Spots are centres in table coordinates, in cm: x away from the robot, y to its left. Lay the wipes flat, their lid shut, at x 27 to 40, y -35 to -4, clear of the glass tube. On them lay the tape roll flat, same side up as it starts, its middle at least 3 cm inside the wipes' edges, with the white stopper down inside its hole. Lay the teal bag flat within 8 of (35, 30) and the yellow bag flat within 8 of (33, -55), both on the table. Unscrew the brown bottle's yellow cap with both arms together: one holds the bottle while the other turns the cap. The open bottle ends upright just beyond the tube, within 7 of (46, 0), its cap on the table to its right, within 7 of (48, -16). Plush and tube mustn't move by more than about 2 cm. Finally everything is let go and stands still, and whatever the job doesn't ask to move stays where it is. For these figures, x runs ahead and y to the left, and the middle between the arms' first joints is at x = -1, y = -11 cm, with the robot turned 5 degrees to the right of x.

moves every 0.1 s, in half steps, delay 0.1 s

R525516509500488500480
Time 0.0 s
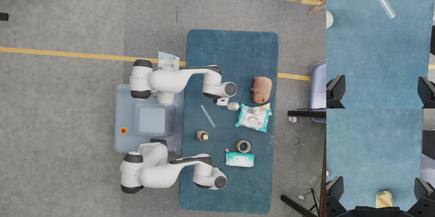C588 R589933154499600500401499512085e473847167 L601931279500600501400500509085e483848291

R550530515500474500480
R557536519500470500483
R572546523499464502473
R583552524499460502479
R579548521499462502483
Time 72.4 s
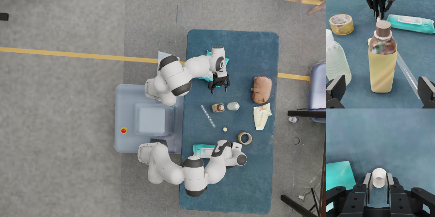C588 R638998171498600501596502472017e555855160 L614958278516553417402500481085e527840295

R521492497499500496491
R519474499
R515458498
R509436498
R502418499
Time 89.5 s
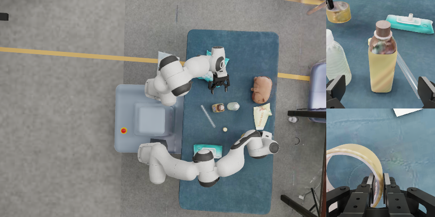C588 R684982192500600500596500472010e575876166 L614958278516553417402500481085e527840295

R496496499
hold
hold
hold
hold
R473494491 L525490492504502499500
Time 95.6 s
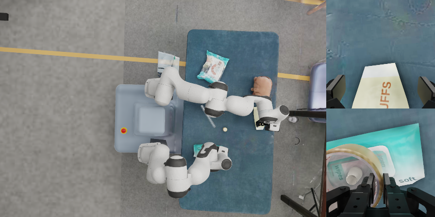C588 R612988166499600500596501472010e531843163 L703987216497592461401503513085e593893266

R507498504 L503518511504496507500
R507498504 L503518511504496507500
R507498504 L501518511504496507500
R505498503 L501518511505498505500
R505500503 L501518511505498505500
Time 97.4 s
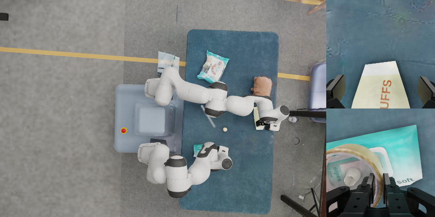C588 R613988166500600500596500472010e531843163 L703987217497593462401502513085e593894266

L503510505
L503508505
L501508504
L501506504
L501506504
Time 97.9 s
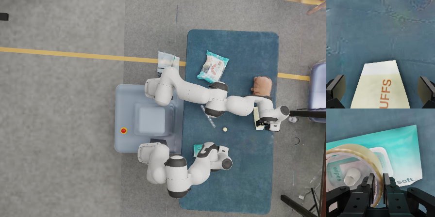C588 R613988166500600500596500472010e531843163 L703988217496593463401501513085e593895266

L501506504
L501506504
L501506504
L501506504
L501504504
L501504504
L501502502
hold
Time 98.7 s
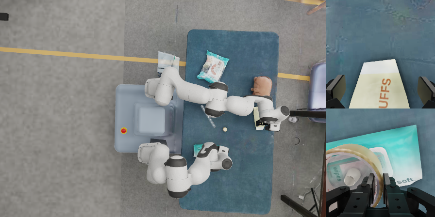C588 R613988166500600500596500472010e531843163 L703989218496593463401500512085e594896266

hold
hold
hold
R500500500500500500519 L500516484
R500498500500500500519 L501532465
R500498500500500500518 L499550456
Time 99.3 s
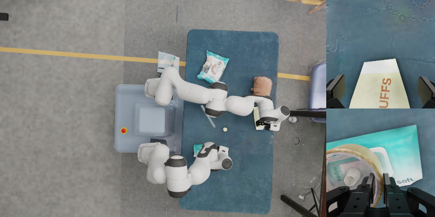C588 R613988166500600500596500472020e531843163 L703990217495593464401500512085e594897265

R500498500500500500509 L501562451498498499500
L503562466
L509556482
R500468500 L514542493
R501438498500502500500 L515532498497498495500
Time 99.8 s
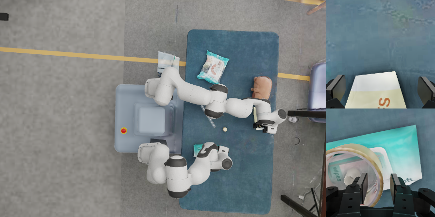C588 R613987166500600500596500472029e530843163 L702999213493593464401497512085e595904263

R499420498 L515522498497498495500
R497406479500508500517 L516512496497498495500
R498404462499512502517 L514506493495498495500
R497406448501514502513 L512502493495500495500
R495434455501512502500 L510500492497500495500
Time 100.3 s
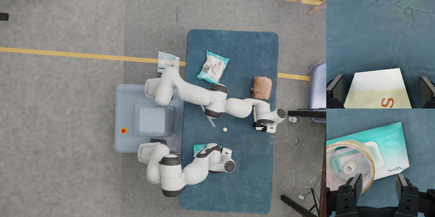C588 R615975163501600499594499466044e523841165 L702999214493593464401497512085e596907263

R498444446503512503517 L508498492497500495500
R500450438503514503517 L508500492497500495500
R505448427503516505513 L506500491
R503458443503512505500 L506500491
R504458439503512505517 L506500491
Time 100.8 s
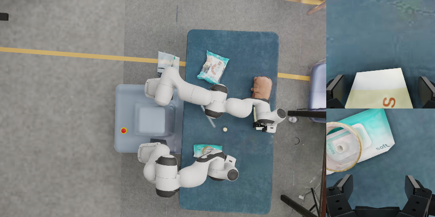C588 R618965151502600499589498455062e517840164 L703999213494593464401498512085e596907263

R505458435503514505517 L506500491
R507454425503516503514 L506500491
R504462439503512503505 L506500491
R505460435501512504505 L506502493
R507460434501512504505 L505502495
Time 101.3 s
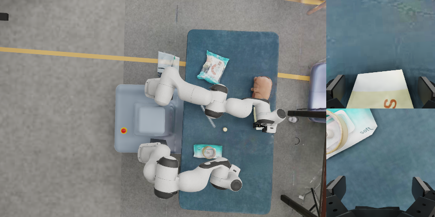C588 R621959140502600499585498447081e517840163 L703999213494593464401499512085e596907263

R510456424501516504500
R508466440501512504500
R509468434500514506500
R512468431502514507500
R517464422502518507500
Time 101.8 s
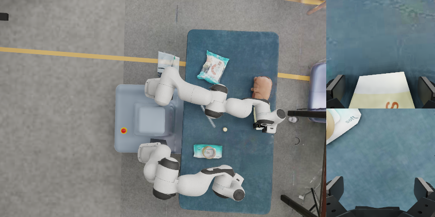C588 R623950128503600499579497439085e517840161 L703999212495593463401499511085e596907263

R513474435502514507500
R514472431500514506500
R515472429500516506500
R519466422500518506500
R514474438502514507500
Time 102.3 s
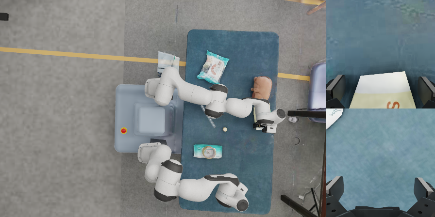C588 R626944115503600499572497431085e520841158 L704999212495593463401500511085e596908263

R516472434502514507500
R516470432502516507500
R517468428502516507500
R514472438502514507500
R513476443502512507500
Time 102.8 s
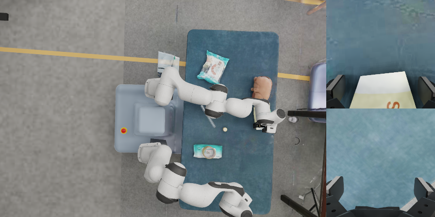C588 R629938104503600499566498425085e524842155 L704999212495593463401500512085e596908263

R510480453502510507500
R509484459503510505500
R507486465503508505500
R504488470503506505500
R502490476503506505500
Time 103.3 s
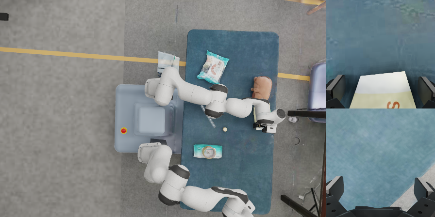C588 R631934095502600499560498420085e527843152 L704999212495593463401500512085e596908263

R502492478503504505500
R501492480503504505500
R501492480503504505500
R500494484503504505500
R497496487503502505500
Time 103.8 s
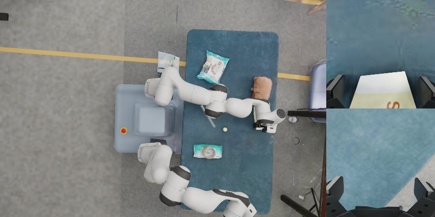C588 R633932092502600499558498418085e529843151 L704999212495593463401500512085e596908263

R496500493503502505500
R495500497503500505500
R495502497503500505500
R494500498503500505500
R494500498503500505500
R494500498503500505500
R494500498503500505500
R494500498503500505500
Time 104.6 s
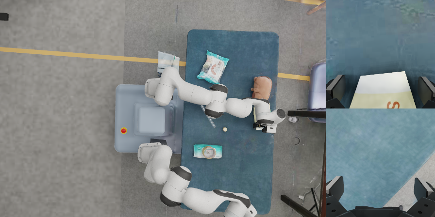C588 R633932091502600499557498418085e530844150 L704999212495593463401500512085e596908263

R497502497
hold
hold
hold
hold
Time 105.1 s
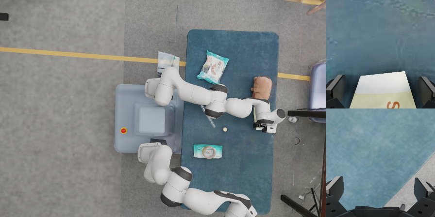C588 R632932090500600500557500418085e530844150 L704999212495593463401500512085e596908263

hold
hold
hold
hold
hold
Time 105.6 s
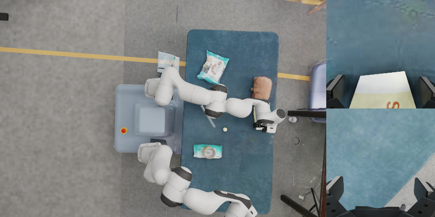C588 R632932091500600500557500418085e530844150 L704999212495593463401500512085e596907263

L498498499500500500488
L498498499500500500488
L498498499500500500481
L496502501499500502490
L496502501499500502483
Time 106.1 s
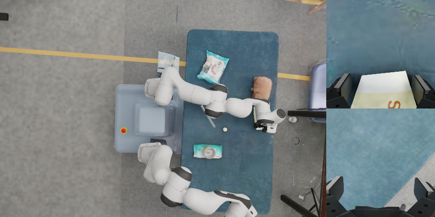C588 R632932091500600500557500418085e530844150 L704999212496593463401500512067e596907264

L494506500499500502491
L494506500499500502485
L494506498499500502487
L494506498499500502483
L494506498499500502483
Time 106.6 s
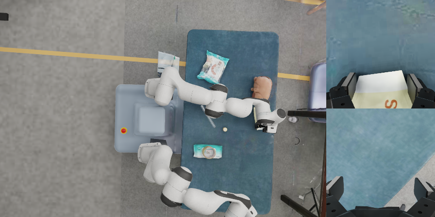C588 R632932091500600500557500418085e530844150 L704999213496593463401500512059e596907264

L494488498499500502472
L494470498499500502472
L494438498499500502460
L494408498499500502460
L490414499499500502460
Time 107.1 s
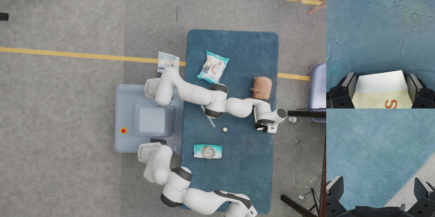C588 R632932091500600500557500418085e530844150 L705999212497593463401501512059e596906264

L485434502
L482462506502498507490
L480482505502498507490
L482490506502498507490
L484490504502498507490
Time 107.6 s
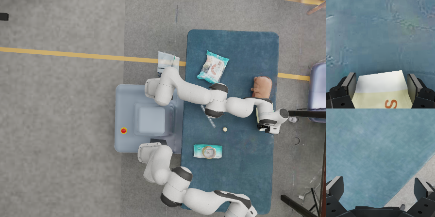C588 R632932091500600500557500418085e530844150 L705992212497592462401502512059e595901264

L489486503
L491484504
L491482502
L491482502
L491482502
L491482502
L491482502
L493484502
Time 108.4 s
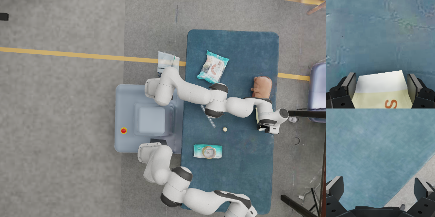C588 R632932091500600500557500418085e530844150 L704992212497592462401501512059e595901264

L495488505
L497494505
L497500505
L497504505
L497504505
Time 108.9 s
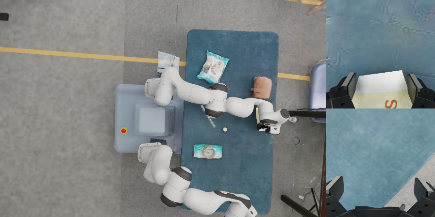C588 R632932091500600500557500418085e530844150 L704990212496592462401500511059e594899264

L498504506
L498502506
L498502506
L498502506
L498502506
L498502506
L499502504
L499502504
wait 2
L472496488
L446490477
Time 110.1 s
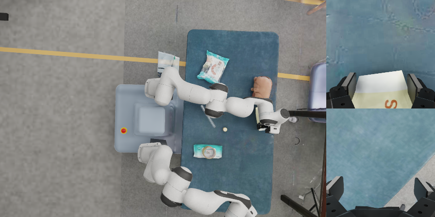C588 R632932091500600500557500418085e530844150 L703991212495593463401499511059e593897264

L424484465
L412476456
L403474453
L400474455
L419480468
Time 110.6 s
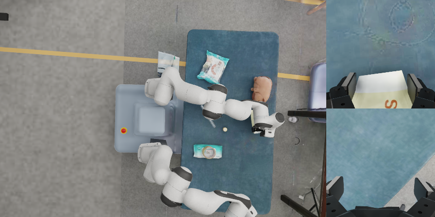C588 R632932091500600500557500418085e530844150 L690988205493593464401498513059e588886262

L421480471
L421480471497496495490
L416480465495496495490
L430482469495496495490
L429480465495496497490
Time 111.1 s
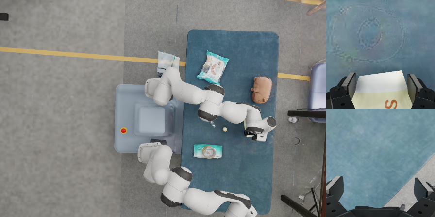C588 R632932091500600500557500418085e530844150 L675985200493593465401498514059e580874260

L427480464497496497490
L421478461497494495490
L416478457495494495490
L413476454495494495490
L412476456495494495490
